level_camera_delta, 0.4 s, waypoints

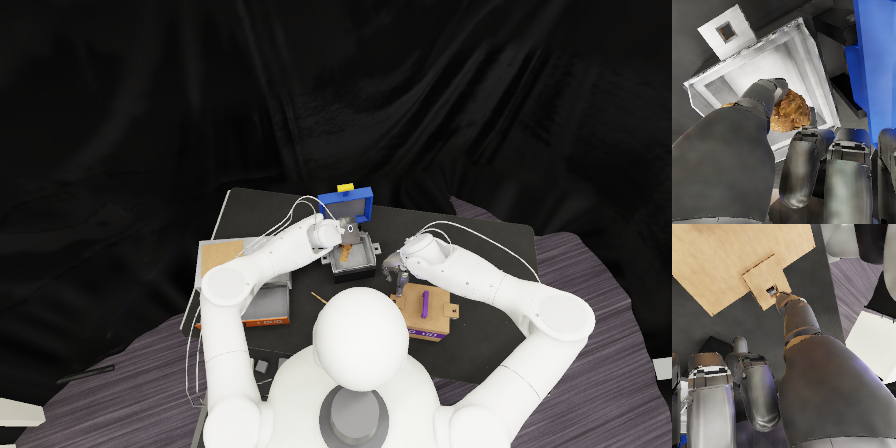R 181 1073 375, 8 91 -41, 24 -42 -88, 55, tips -47 -66 205, -45 -133 203, -23 -72 106, -6 -78 95, 15 -80 89. L 25 1127 550, -17 94 30, 87 0 49, 28, tips -44 81 198, -44 123 200, -18 76 104, 0 81 93, 21 83 87. Camera 1243, 0 88 48, 100 0 0

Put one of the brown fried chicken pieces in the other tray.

R500500500500500500502t500500500i500500500 L499516503500512500472t500500500i500500500l500500500
